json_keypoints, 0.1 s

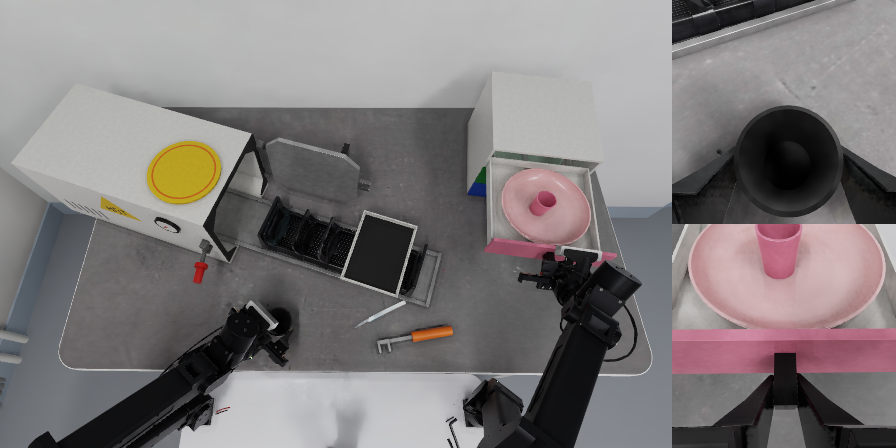R 283 -444 175, 74 -10 -67, -13 -99 0, 14. L 183 138 40, 52 -47 -71, -68 -74 0, 64. Camera -3 3 982, 42 0 -91, 0 -100 0
{"right": {"points": [194.3, -431.9, 255.9, 284.8, -426.9, 175.4, 280.3, -460.7, 175.4]}, "left": {"points": [120.9, 194.8, 125.3, 154.6, 107.3, 39.5, 211.3, 168.9, 39.9]}}

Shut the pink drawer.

{"right": {"points": [219.4, -435.3, 251.6, 313.5, -434.2, 175.9, 309.8, -461.8, 175.9]}, "left": {"points": [121.1, 194.7, 125.2, 157.1, 109.8, 39.3, 209.2, 166.3, 39.7]}}
